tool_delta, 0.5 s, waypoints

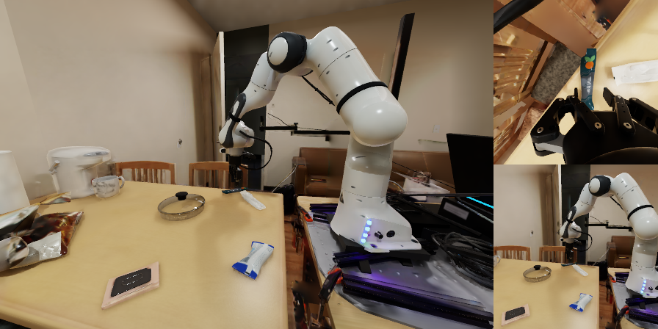R -67 327 905, -3 100 2, 43 3 -90, 57. Camera 388, 0 23 97, 100 -1 0

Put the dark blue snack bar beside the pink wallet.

R499492527496502494501
